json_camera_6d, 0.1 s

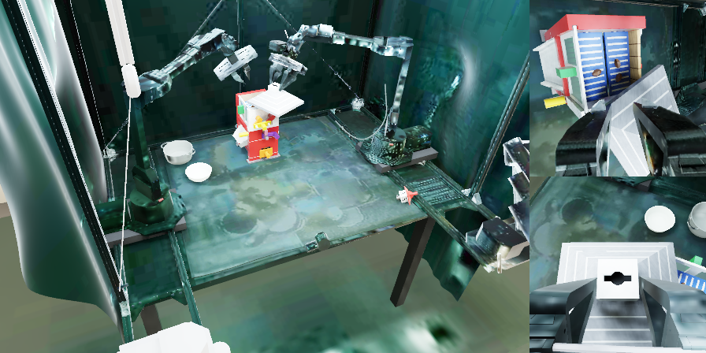R 42 -324 1386, -48 88 6, -71 -42 57, 36. L -70 -352 1401, 34 41 85, 82 -57 -5, 20. Camera 936, 0 -78 -62
{"right": {"position": [0.042, -0.324, 1.386], "rotation": [-0.521, -0.231, -0.822, -0.708, -0.421, 0.567], "gripper": 0.036}, "left": {"position": [-0.070, -0.352, 1.401], "rotation": [-0.458, -0.713, 0.531, 0.821, -0.568, -0.055], "gripper": 0.020}}

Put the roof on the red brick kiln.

{"right": {"position": [0.016, -0.348, 1.406], "rotation": [-0.565, -0.289, -0.773, -0.598, -0.501, 0.625], "gripper": 0.000}, "left": {"position": [-0.076, -0.357, 1.393], "rotation": [-0.449, -0.728, 0.518, 0.817, -0.570, -0.092], "gripper": 0.021}}
